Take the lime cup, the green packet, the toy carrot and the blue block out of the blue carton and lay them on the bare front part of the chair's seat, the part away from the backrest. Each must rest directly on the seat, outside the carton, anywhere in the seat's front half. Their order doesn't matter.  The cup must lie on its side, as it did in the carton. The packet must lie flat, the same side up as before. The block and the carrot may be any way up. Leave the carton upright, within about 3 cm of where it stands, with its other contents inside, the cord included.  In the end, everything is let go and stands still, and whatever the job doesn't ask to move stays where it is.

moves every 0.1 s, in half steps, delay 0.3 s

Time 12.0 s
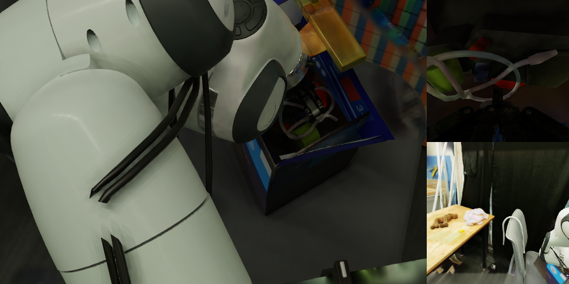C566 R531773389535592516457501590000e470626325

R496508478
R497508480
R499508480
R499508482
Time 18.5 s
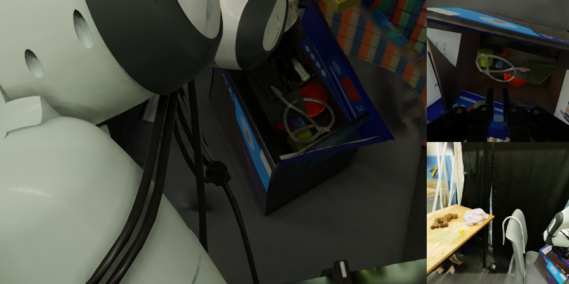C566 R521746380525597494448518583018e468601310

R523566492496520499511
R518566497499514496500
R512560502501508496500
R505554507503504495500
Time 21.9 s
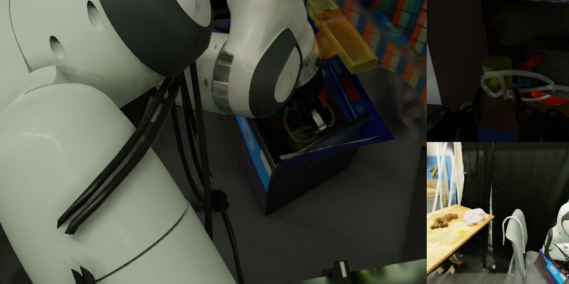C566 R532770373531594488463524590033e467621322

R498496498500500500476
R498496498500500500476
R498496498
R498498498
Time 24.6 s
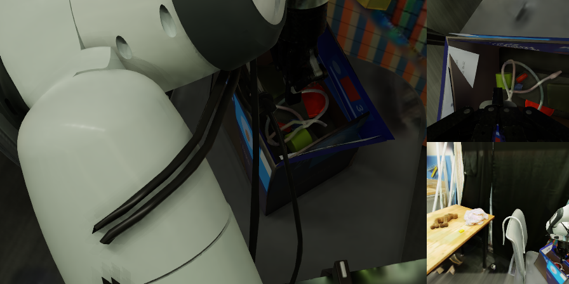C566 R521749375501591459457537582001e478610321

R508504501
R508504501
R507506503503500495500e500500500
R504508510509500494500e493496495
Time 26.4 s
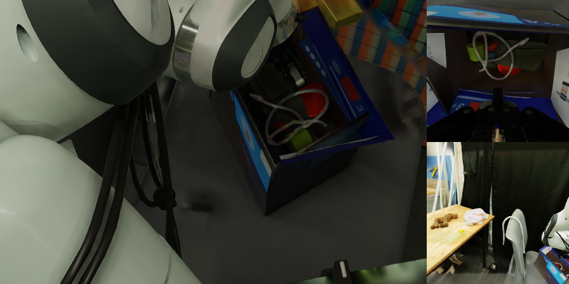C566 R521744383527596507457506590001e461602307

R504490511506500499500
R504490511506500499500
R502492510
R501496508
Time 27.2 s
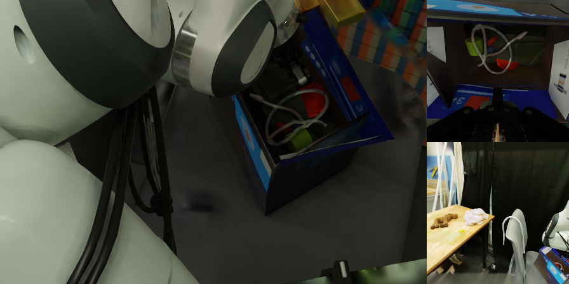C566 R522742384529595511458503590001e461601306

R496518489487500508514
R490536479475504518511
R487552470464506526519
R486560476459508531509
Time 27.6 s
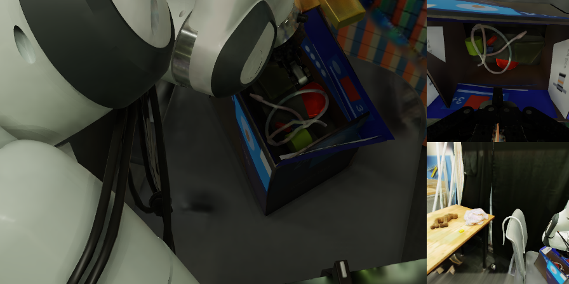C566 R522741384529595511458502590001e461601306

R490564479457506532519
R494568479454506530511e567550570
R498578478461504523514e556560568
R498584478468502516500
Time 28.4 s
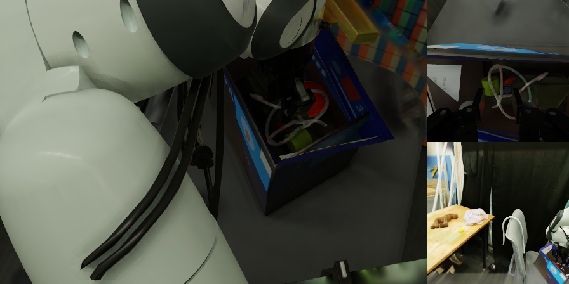C566 R517754375502598481460518590038e473605316

R502556489493500495500e510538525
R507548495495502495500e514530522
R510542496497504494500
R514538498497504492500
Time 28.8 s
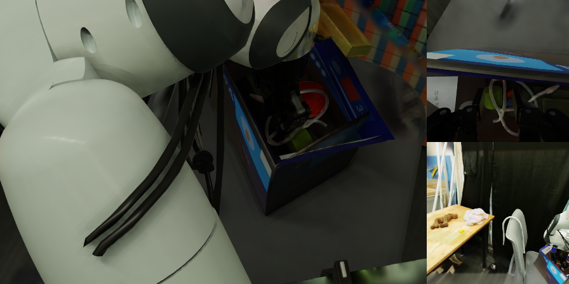C566 R516761372502597476459522588038e473610319

R513538496497502492500
R511540494496502490500
R511542492496502490500
R511538492497504492500
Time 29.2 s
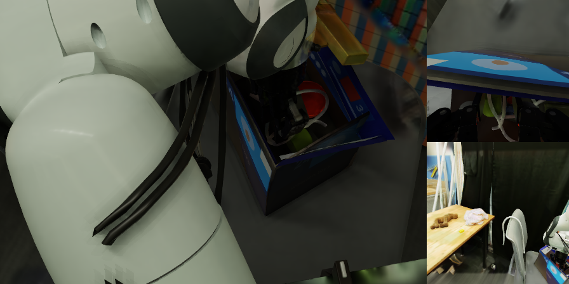C566 R515764371502597477459522588038e474611320

R511532494497504492500
R511526496495504495500
R510522496495504495500
R510522496495504495500
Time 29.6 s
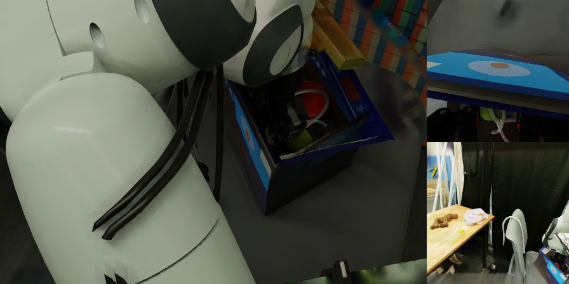C566 R515767371504597478459522588038e473613321

R510522496495504495500
R508520499495502497500
R508516501
R504510501
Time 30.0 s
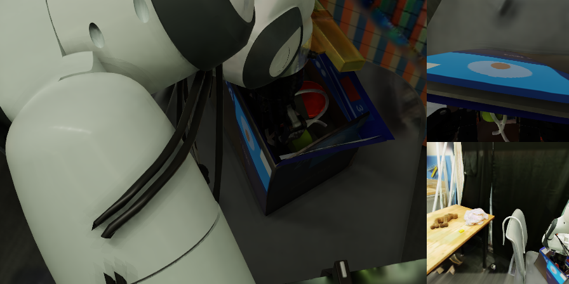C566 R516768370504597477460522589038e473613321

hold
hold
R498496498
R498494498
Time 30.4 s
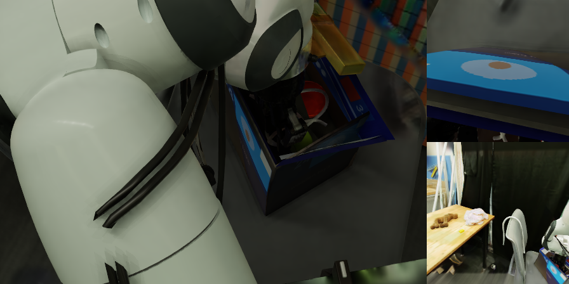C566 R517770370506597476461524589038e473616322

R497496496
R497496496
R497496496
R497496496
R497496496
R497496496
R498496498
R498496498
R498496498
R498494498500500500463
R500494498500500500463
R500496498500500500466
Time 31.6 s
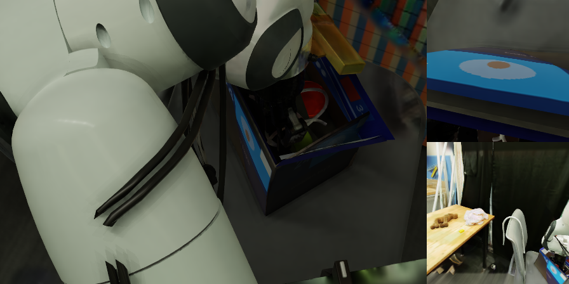C566 R517771370506597475461525588038e474616323

R502498498500500500470
R501498496500500498471
R501498496500500498471
R502498498
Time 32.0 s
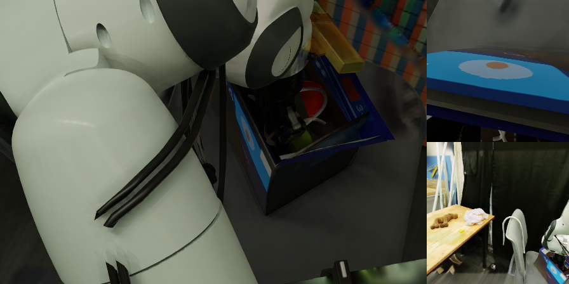C566 R516770370505597475460525588030e474616322

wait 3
R502490502501500504490
R504480501499500508490
R509476505497500519490
R513476506493500530490
R520480511493500540490
R523486518493500544490e622494524
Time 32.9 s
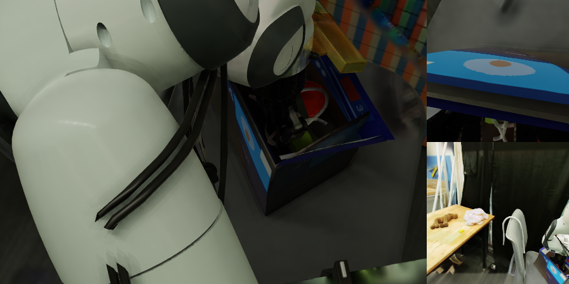C566 R517769370504597475461525589030e475615322

R516494524496498535490e609498520
R512502524499496531490
R506506523501496528490
R501510520500494526490
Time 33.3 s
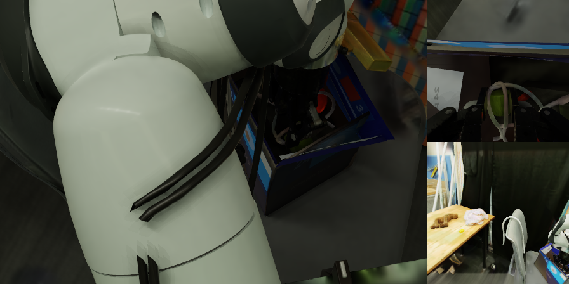C566 R520765369489595470459524588030e484612324

R497512519501494520490e564516509
R501518518501494518490e568520509
R503524518501494520490
R503520518501498518490
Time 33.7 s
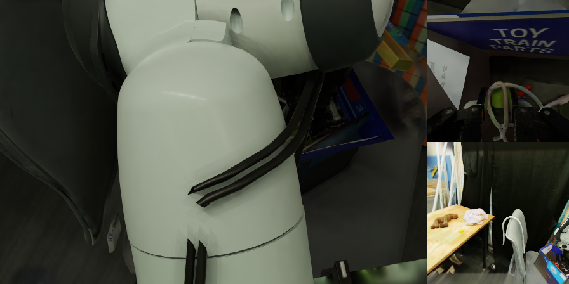C566 R523764370478592469456520588030e496612325

R503518518500498514490
R501520516502496510490e534524508
R498524514501494506490e526524508
R498524514501496506490
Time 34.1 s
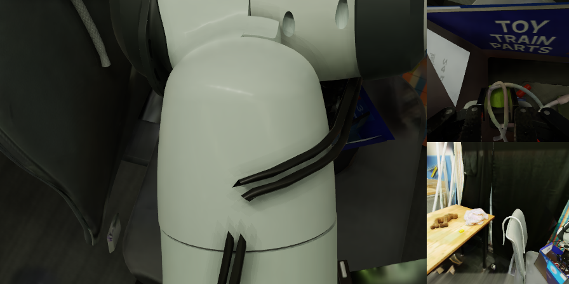C566 R523764370472591468454517587030e503612325

R498524514
R500522512
R501516508
R501510504
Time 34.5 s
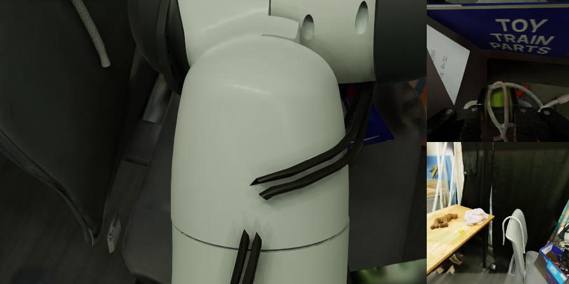C566 R523765371471590468453516587030e506613325

hold
hold
R500496500
R500496498
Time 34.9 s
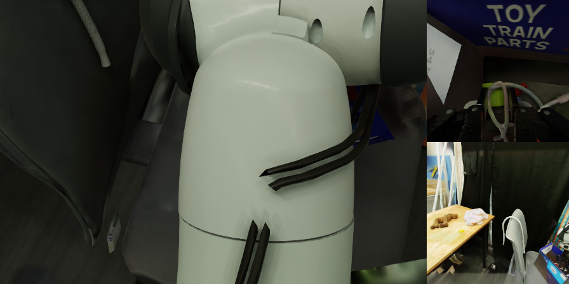C566 R523767372470590468452515587030e507616326

R500496498
R500496498
R500496498
R500496498
R500496498
R500496498
R500494498500500500514
R500494498500500500509
R500494498500500500509
R500494498e511490494
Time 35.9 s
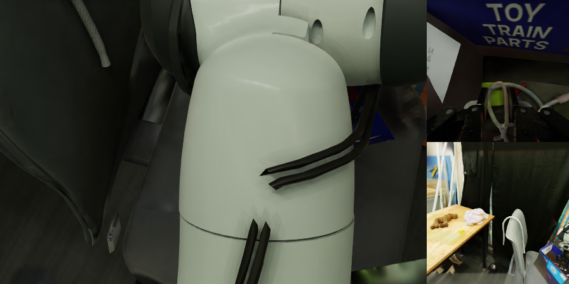C566 R524768372469590468452515586029e507616326

R500496498e511490494
R498496498
R497476505505502491500
R493456509507502483500
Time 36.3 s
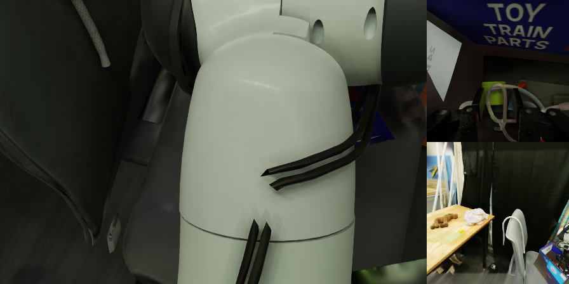C566 R524767372470590467451515586038e508615326

R489442516515500469500
R485436521520496460500
R483436517523492454500e425416454
R480438516525492453500e419424451
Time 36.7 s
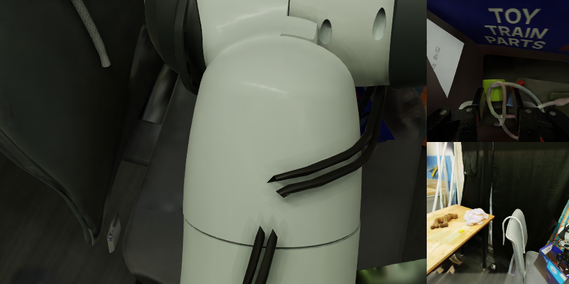C566 R524765373471590468451514586038e508614325

R484440515527492453500
R490438514527492455500
R495456507521496466500
R498472500513498480500
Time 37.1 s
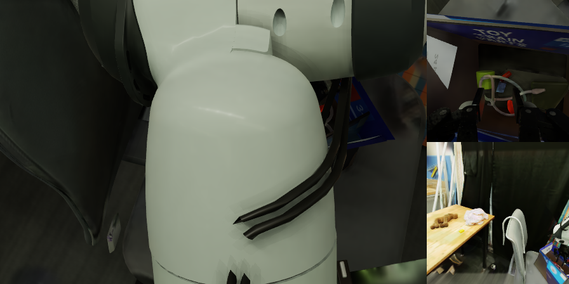C566 R521755379492597478451515586038e498603320

R506488499508502488500
R514494500507502493500
R515496504505502493500
R511496504505502495500
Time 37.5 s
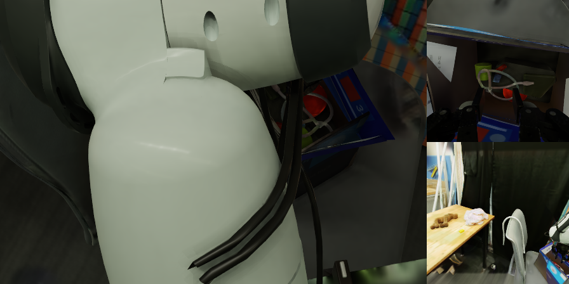C566 R518749380507599486450516585038e489597315

R503496506503500495500
R499498504
R496498503
hold
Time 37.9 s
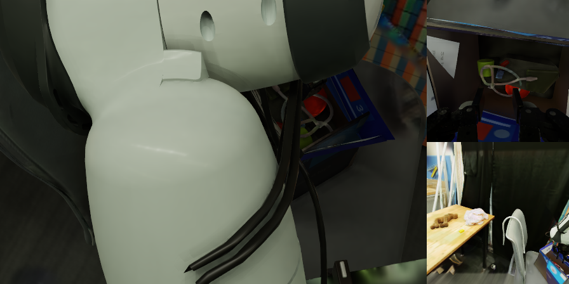C566 R521749380509599487451515586038e489596314

hold
hold
hold
hold
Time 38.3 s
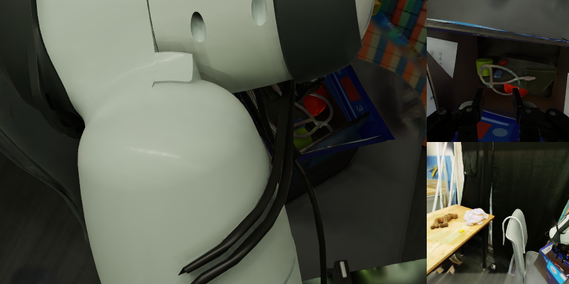C566 R520748380510599488451515586038e488596314

hold
R497504496e492502499
R497506492499496496500e462510500
R494506491500492490500e422520497
R488500498504486485500e385530489
R484492513507482483500e361540481
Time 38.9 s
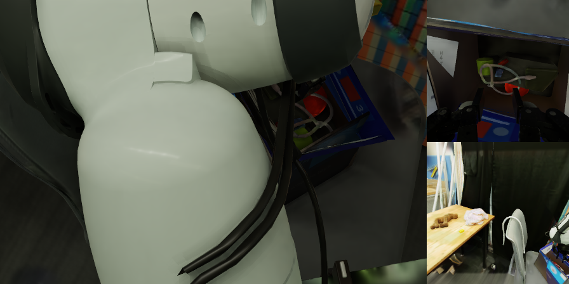C566 R521748380511599488451516586038e486596314

R486484525511480480500e362544475
R495484529511482484500e391542478
R504492526508486488500e431534489
R511502518505492493500
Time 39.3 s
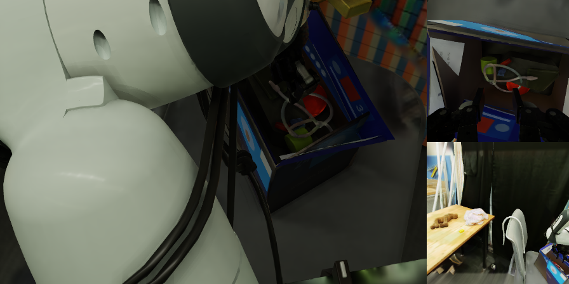C566 R519745379517598490448517584038e475597311

R516506513503496495500
R514508512
R508508513
R504508513
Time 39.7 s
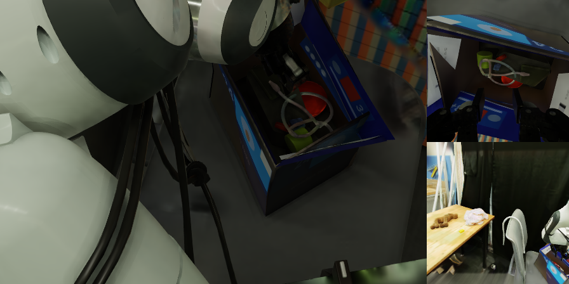C566 R517743381523597495445518582038e464600307

R502508512
R500506510
R500504510
R499502508
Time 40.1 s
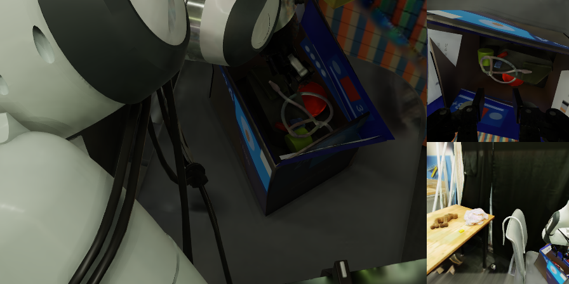C566 R519743381524597495445517582038e463601308

R499500506
hold
hold
hold
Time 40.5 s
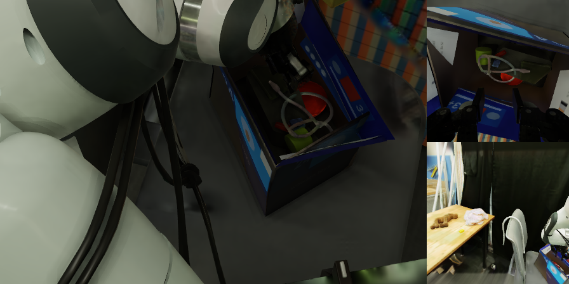C566 R519744382525597496444517581038e462602308

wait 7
R513522480498506502500
R525544465497510505500
R537560453496512503500
R541574455498510500500
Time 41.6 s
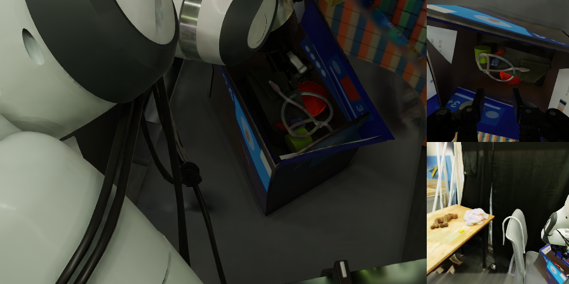C566 R519744383525597497444517581038e462603308

R539576465501508496500e536532543
R531570477503504493500e535528539
R522562486505502493500
R515550493505502491500
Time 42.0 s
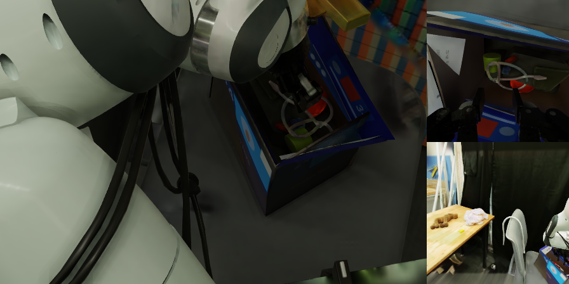C566 R523751376522597492449518584038e464605312

R512542500505500491500
R509536503505500491500
R507530507505500493500
R508526509505500493500e517516517
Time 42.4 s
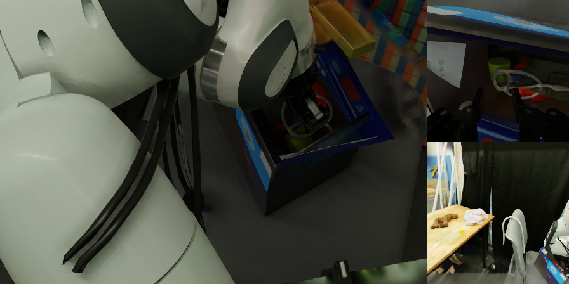C566 R526760373524597493451519585038e467610316

R508526509505500495500e521514517
R508526509503500495500
R507526507
R508524509503500495500
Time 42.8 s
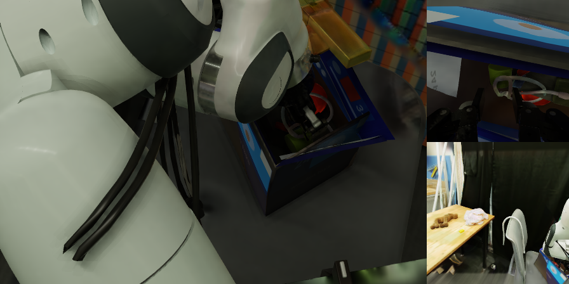C566 R526763372526596493451519585038e467612318

R506520509505500495500
R506514509503498495500
R503512508
R503510508
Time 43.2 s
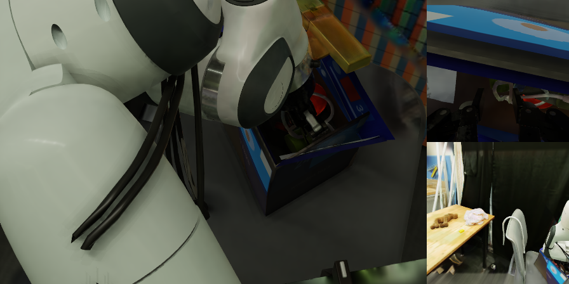C566 R527766372527596493452519585038e468614319

R503510508
R503508508
R503508506
R503506504
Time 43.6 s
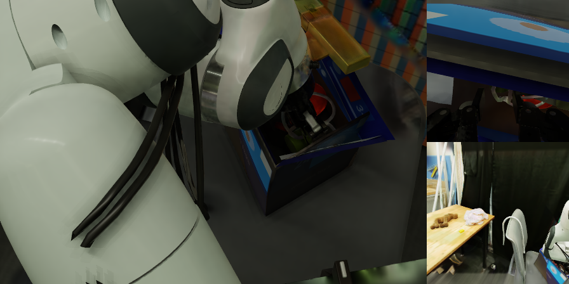C566 R527767372527596494452519585038e468614319

R503502504
hold
hold
hold
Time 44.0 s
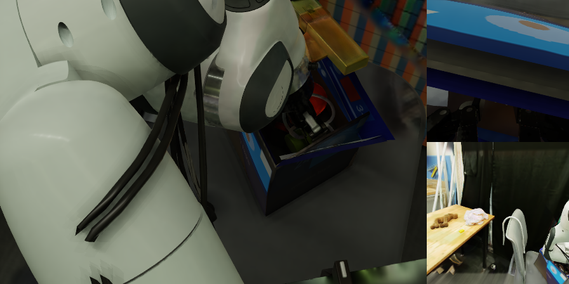C566 R527768373529596495451519585038e469615320

hold
hold
hold
R500498498500500500462
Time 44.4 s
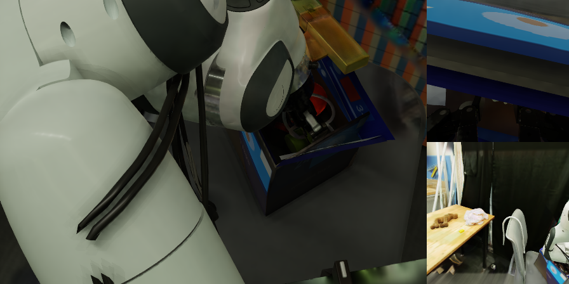C566 R527768373529596495451519585038e469615320

R500498498500500500462
R500498498500500500465
R500498498500500500472
R500498498500500500472
R500498498500500500472
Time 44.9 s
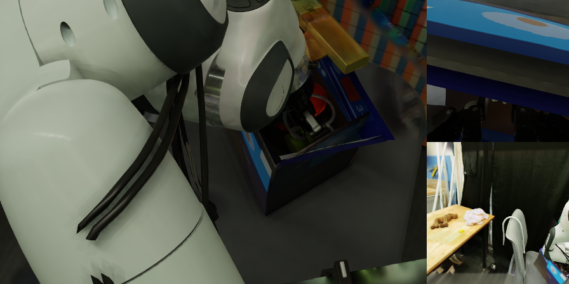C566 R527768373529596495451519585029e469615320

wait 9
R500498498500500500514
R500498498500500500508
R500498498500500500508
hold
hold
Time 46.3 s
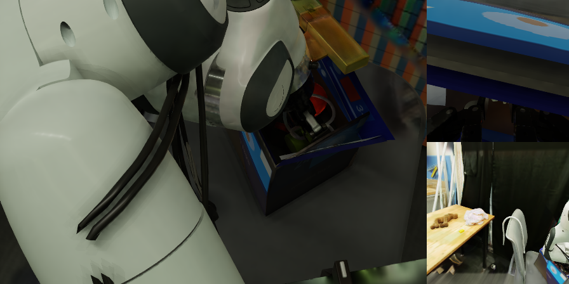C566 R528768373529596495452519585032e469615320

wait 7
R500502500
R502504500
R502506500
R504510499
R502508502
R502508502
R502508502
R502508502
R502508502
R502508502
R502508502
R502508502
R504508501
R505506503
R503504504
R501502506
